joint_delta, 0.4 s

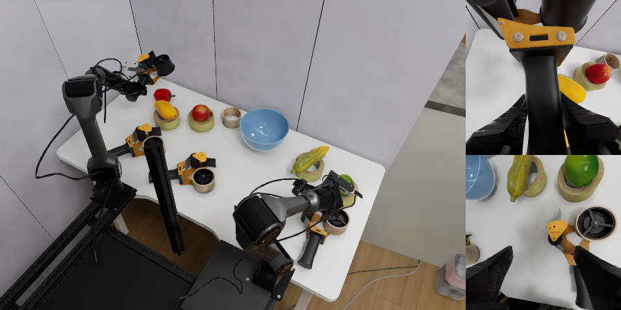R joints -30 64 -33 34 50 -39, 231 -329 161, 44 23 -87, -11 -94 -31, 94. L joints 38 97 -60 -53 40 65, 382 464 165, 64 -13 -76, 9 -97 24, 44. Camera -435 -399 1144, 56 30 -77, 48 -88 1

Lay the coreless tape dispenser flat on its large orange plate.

R457507520442481399501 L575531512524508594482
